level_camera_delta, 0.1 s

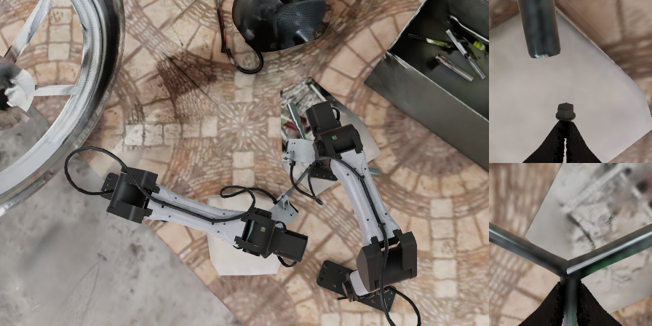R 180 1158 171, 2 100 -2, 17 2 99, 12. L 28 1153 5, 6 100 4, 69 -1 -73, 5. Camera 1285, -1 99 15, 100 1 0

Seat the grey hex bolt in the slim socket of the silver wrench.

R499495501503500501488 L502498508503497501495
